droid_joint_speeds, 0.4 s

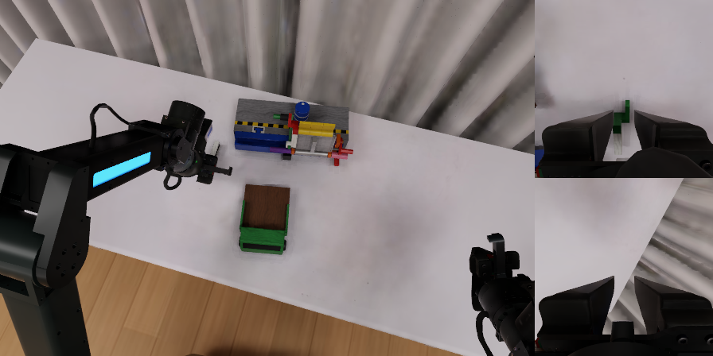R joints -14 63 35 -17 -6 58, 314 -299 201, 71 -3 -71, 67 37 65, 21. L joints -6 125 75 -25 0 -2, 434 215 38, 25 -4 -97, 5 100 -2, 21. Camera 149 6 763, 38 7 -92, 20 -98 0

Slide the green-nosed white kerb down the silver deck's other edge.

[0.00, 0.00, 0.00, 0.00, 0.00, 0.00, 0.75, 0.00, 0.00, 0.01, 0.00, 0.00, 0.00, 0.76]
